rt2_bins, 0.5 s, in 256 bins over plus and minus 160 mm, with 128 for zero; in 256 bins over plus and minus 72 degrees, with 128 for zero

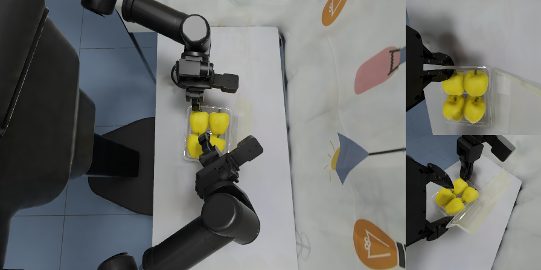R 291 5 122, 4 44 -90, 58 -74 -34, 86. L 231 172 49, -1 -12 -99, -10 -99 12, 9. Camera 256 -98 889, 0 19 -98, 100 -1 -1

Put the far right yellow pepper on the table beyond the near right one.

0 131 133 118 117 118 126 45 128 128 128 128 128 128 255
